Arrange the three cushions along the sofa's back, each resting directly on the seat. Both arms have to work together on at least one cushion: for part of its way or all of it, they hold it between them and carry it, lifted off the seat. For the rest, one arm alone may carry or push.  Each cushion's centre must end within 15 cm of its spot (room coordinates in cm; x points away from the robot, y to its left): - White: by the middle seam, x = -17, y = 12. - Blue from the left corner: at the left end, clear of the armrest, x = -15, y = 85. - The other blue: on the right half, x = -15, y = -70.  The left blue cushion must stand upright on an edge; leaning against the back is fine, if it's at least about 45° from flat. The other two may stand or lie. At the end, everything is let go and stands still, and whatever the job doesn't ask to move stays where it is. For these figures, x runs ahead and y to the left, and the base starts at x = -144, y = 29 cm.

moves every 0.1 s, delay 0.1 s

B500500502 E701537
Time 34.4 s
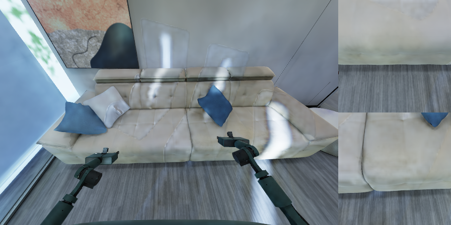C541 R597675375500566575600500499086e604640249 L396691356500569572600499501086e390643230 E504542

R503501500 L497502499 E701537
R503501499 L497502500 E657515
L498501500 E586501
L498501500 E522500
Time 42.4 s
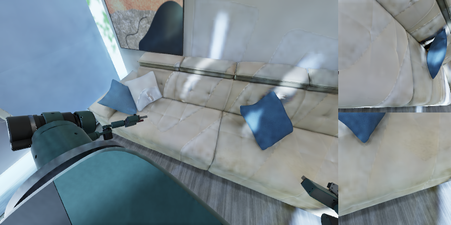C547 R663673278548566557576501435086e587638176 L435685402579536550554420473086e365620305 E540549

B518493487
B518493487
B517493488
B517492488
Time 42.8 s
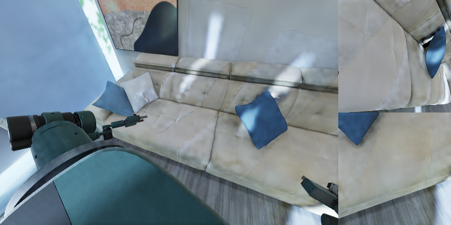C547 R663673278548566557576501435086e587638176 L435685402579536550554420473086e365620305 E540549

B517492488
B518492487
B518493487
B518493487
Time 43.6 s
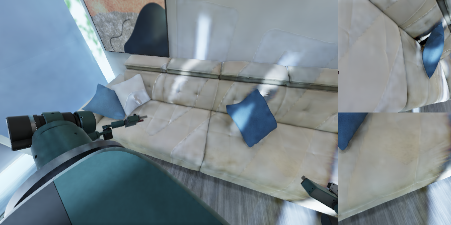C547 R663673278548566557576501435086e587638176 L435685402579536550554420473086e365620305 E540549

B518493487
B518492488
B518492488
B518492488
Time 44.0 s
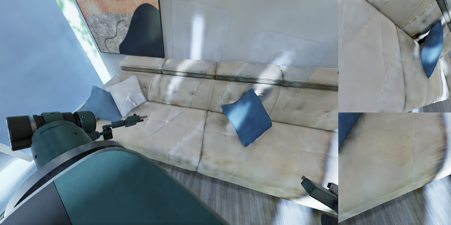C547 R663673278548566557576501435086e587638176 L435685402579536550554420473086e365620305 E540549

B518493487
B518493487
B518493487
B518493487
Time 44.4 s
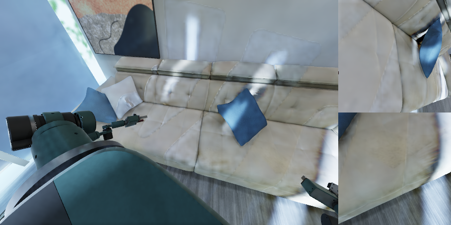C547 R663673278548566557576501435086e587638176 L435685402579536550554420473086e365620305 E540549

B518493487
B518493487
B518493487
B518493487
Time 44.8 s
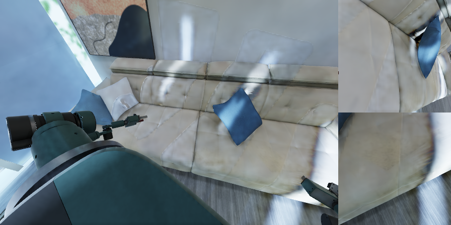C547 R663673278548566557576501435086e587638176 L435685402579536550554420473086e365620305 E540549

B518493488
B518493488
B518493488
B518493487
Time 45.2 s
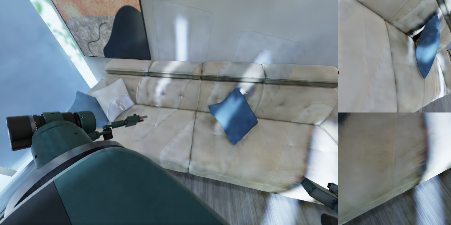C547 R663673278548566557576501435086e587638176 L435685402579536550554420473086e365620305 E540549

B518493487
B518493487
B518493487
B518493487
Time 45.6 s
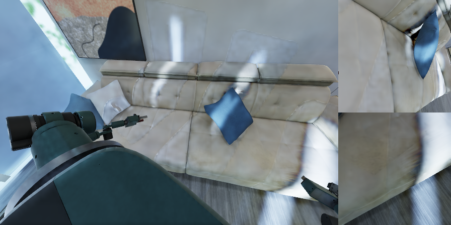C547 R663673278548566557576501435086e587638176 L435685402579536550554420473086e365620305 E540549

B518493487
B518493488
B518492488
B518492488
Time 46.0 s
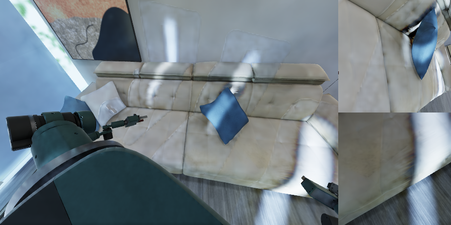C547 R663673278548566557576501435086e587638176 L435685402579536550554420473086e365620305 E540549

B518493487
B518493487
B518493487
B518493487
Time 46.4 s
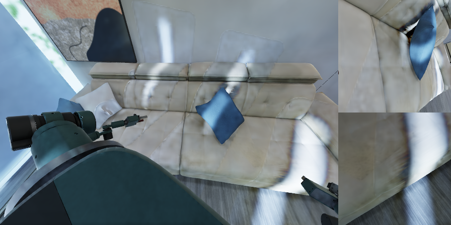C547 R663673278548566557576501435086e587638176 L435685402579536550554420473086e365620305 E540549

B518493487
B518493487
B518493487
B518493488
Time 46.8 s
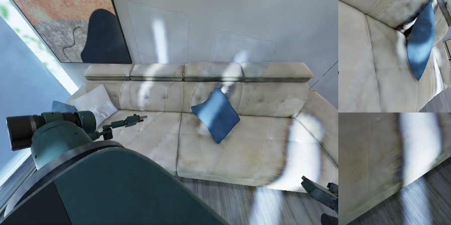C547 R663673278548566557576501435086e587638176 L435685402579536550554420473086e365620305 E540549

B518493488
B518493487
B518493487
B518493487
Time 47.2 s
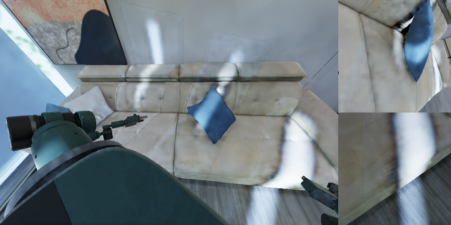C547 R663673278548566557576501435086e587638176 L435685402579536550554420473086e365620305 E540549

B518493487
B518493488
B518493488
B518493488
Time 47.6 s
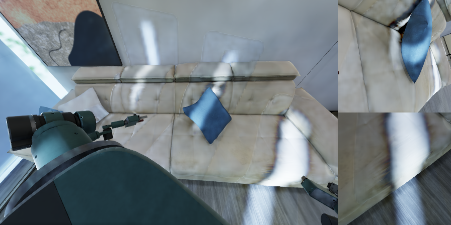C547 R663673278548566557576501435086e587638176 L435685402579536550554420473086e365620305 E540549

B518493487
B518493487
B518493487
B518493487
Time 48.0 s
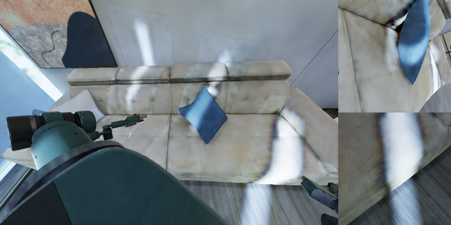C547 R663673278548566557576501435086e587638176 L435685402579536550554420473086e365620305 E540549

B518493487
B518493487
B518493487
B518493488
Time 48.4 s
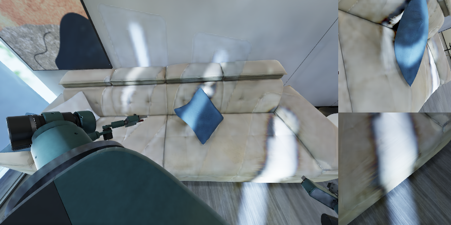C547 R663673278548566557576501435086e587638176 L435685402579536550554420473086e365620305 E540549

B519494487
B519494487
B519494487
B518493487
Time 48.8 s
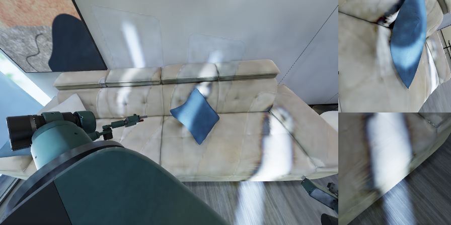C547 R663673278548566557576501435086e587638176 L435685402579536550554420473086e365620305 E540549

B518493487
B518493487
B518493488
B518493488
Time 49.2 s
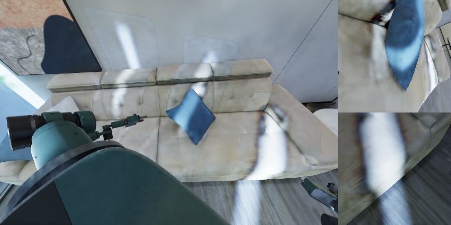C547 R663673278548566557576501435086e587638176 L435685402579536550554420473086e365620305 E540549

B518493487
B518493487
B518493487
B518493487
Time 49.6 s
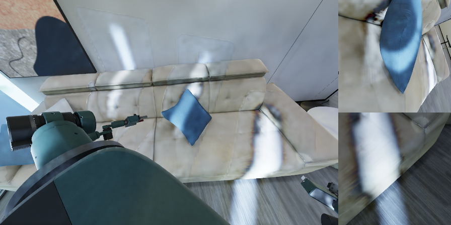C547 R663673278548566557576501435086e587638176 L435685402579536550554420473086e365620305 E540549

B518494488
B514495491
B509497495
hold
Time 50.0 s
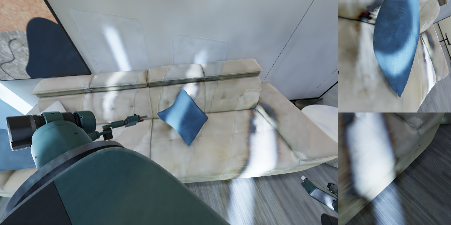C547 R663673278548566557576501435086e587638176 L435685402579536550554420473086e365620305 E540549

hold
hold
hold
L507505504e506504506
L526516515499500498500e519512520
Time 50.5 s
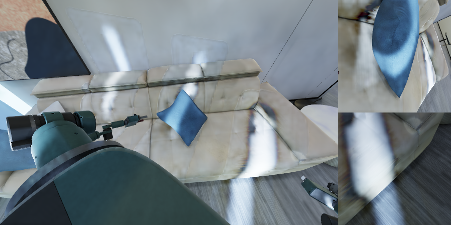C547 R663673278548566557576501435086e587638176 L436685403579536550554420473086e366621307 E540549

L549525527e534517537
L567525536e545516549
L572519537500501501500e548510552
L562510533501502503500e543503545
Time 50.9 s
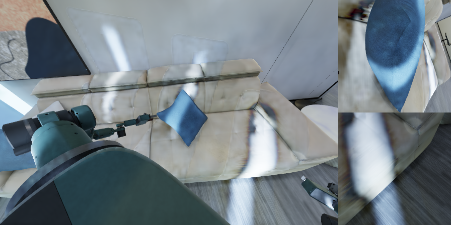C547 R663673278548566557576501435086e587638176 L457696414579536549553420473086e379626321 E540549

L540502523502502503500e529500530
L516499510e512499512
L503499503
hold
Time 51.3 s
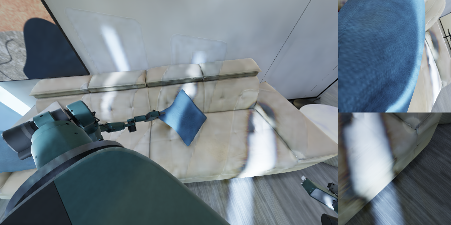C547 R663673278548566557576501435086e587638176 L470697421579538548555421471086e389626332 E540549

hold
hold
L500500500500500500460
L500500500500500500460
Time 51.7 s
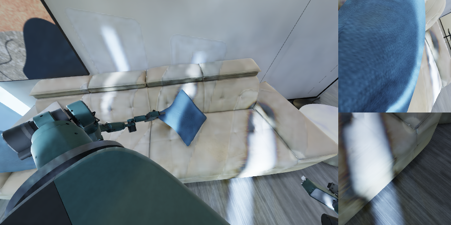C547 R663673278548566557576501435086e587638176 L470697421579538548555422471079e389626332 E540549

L500500500500500500460
L500500500500500500460
L500500500500500500460
L500499500500500499466
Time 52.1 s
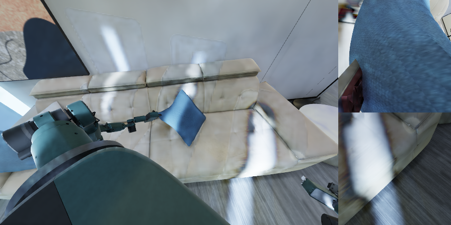C547 R663673278548566557576501435086e587638176 L469698421578539548556422472033e389627331 E540549

L500500500500500500468
L501500500500500500469
L500500500500500500469
hold
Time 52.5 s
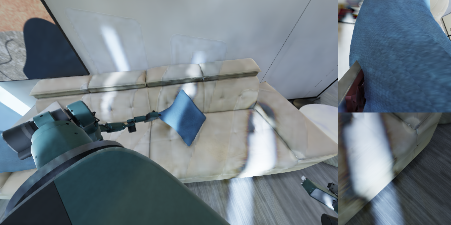C547 R663673278548566557576501435086e587638176 L469698421578539548556422471031e389627331 E540549

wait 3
L501500498499500499490e499500500
L502499493498500498490e496501495
L504498485496499497490e492503489
L506497478494498495490e488504482
L505495473492496494490e485504478
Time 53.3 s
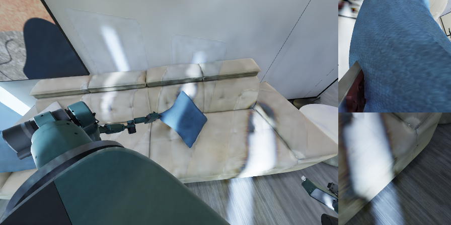C547 R663673278548566557576501435086e587638176 L471698416579539547554420475031e387627328 E540549

L505491468490495493490e481503473
L503488463489495492490e480501470
L501484461489495491490e478500467
L500480460488495491490e478497465
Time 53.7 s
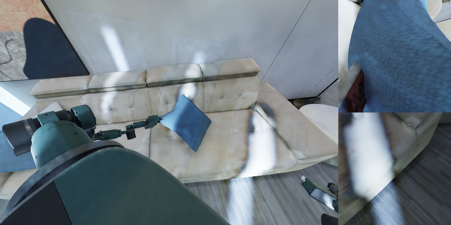C547 R663673278548566557576501435086e587638176 L473693402580537547546412490031e379628317 E540549

L498476461487494491490e477494465
L495472462487494491490e476491465
L493470464487494491490e477489465
L492471467488494492490e479487467
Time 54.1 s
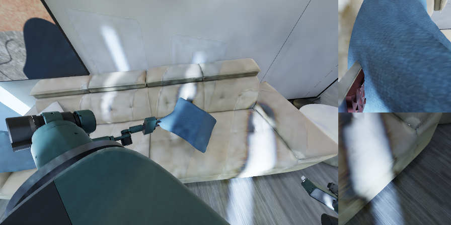C547 R663673278548566557576501435086e587638176 L473682387581534548534406510031e370625303 E540549

L492470470489494493490e481486470
L492469473489495493490e482485473
L492472478491495494490e485486477
L493477483493496496490e489488482
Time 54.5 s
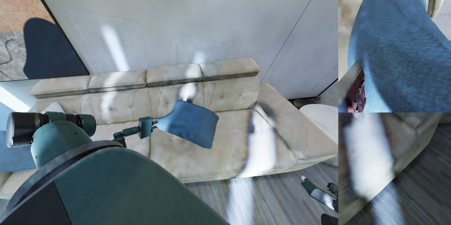C547 R663673278548566557576501435086e587638176 L470668375580533549522406527031e362620291 E540549

L495482487494497496490e491490488
L497490493497499498490e495494494
L499497498e498497499
hold
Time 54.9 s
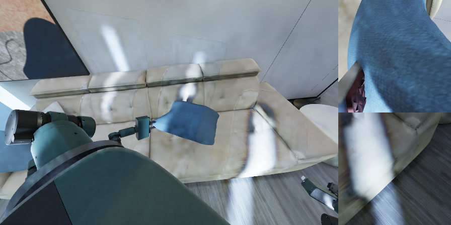C547 R663673278548566557576501435086e587638176 L468662371580533550518408534031e359616286 E540549

hold
hold
hold
hold
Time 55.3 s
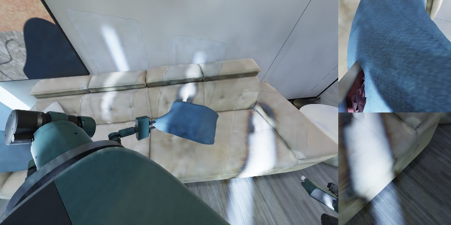C547 R663673278548566557576501435086e587638176 L468662371580534550517408534031e359616285 E540549

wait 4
R496501502501500501500e498500500
R485504507503500503500e493502500
R470508514506501506500e486503499
R454511520508502509500e480504499
R441511523510502512500e474504498
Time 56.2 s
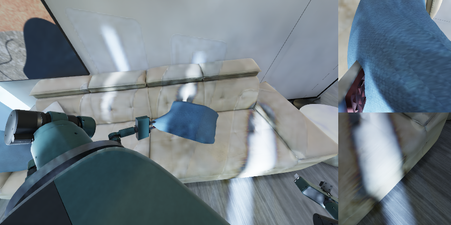C547 R654675282545566561574510434086e583639176 L468662371580533550517408534032e359616285 E540549

R429509527513502516500e468504497
R419507528514502519500e464503497
R411502528515503521500e460501496
R408496527515504523500e459499496
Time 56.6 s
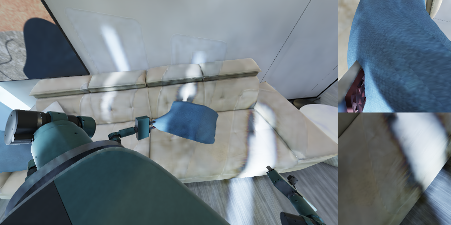C547 R623678293531562572565541436086e569640174 L468662371580533550517408534032e359616285 E540549

R407489525515504525500e458497496
R409481522515504527500e458494496
R413475520515504528500e459492496
R419470517514504527500e461490496
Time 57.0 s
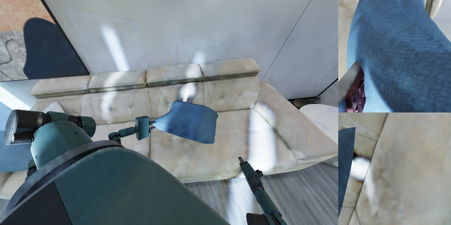C547 R583672304514552584537576447086e552639173 L468662371580533550517408534032e359616285 E540549

R426466515512504526500e463489497
R436464512511504524500e467488498
R448466509510503522500e472489498
R461472507507502518500e478490499
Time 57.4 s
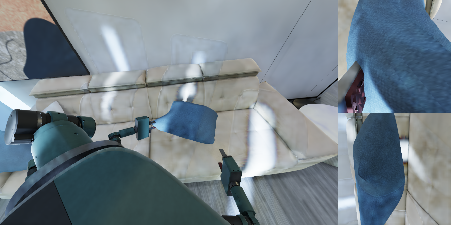C547 R553657310501539592502592461086e537634171 L468662371580533550517408534032e359616285 E540549

R472477505505502513500e484492500
R484486503503501507500e491495499
R494496501e497499500
hold
